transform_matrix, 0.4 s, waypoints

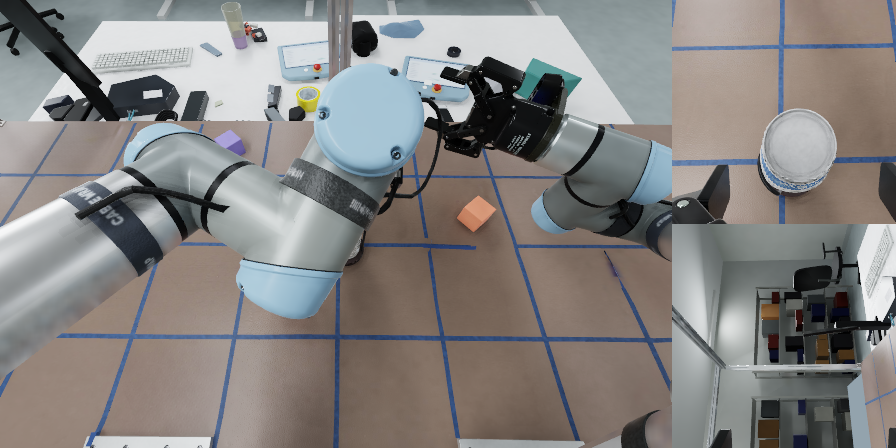R 607 -150 426, 49 87 0, -1 0 -100, 87. L 515 -20 324, 50 -1 -87, -1 -100 0, 88. Camera 201 0 734, 49 0 -87, 1 -100 0
right matrix: 0.869 -0.008 0.494 0.607 -0.494 0.003 0.869 -0.150 -0.008 -1.000 -0.001 0.426; gripper: 0.087
left matrix: 0.868 -0.007 0.497 0.515 -0.005 -1.000 -0.005 -0.020 0.497 0.002 -0.868 0.324; gripper: 0.088

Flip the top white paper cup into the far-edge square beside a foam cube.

right matrix: 0.870 -0.009 0.494 0.607 -0.494 0.004 0.870 -0.150 -0.010 -1.000 -0.001 0.426
left matrix: 0.869 -0.008 0.496 0.540 -0.006 -1.000 -0.005 -0.021 0.496 0.001 -0.869 0.264
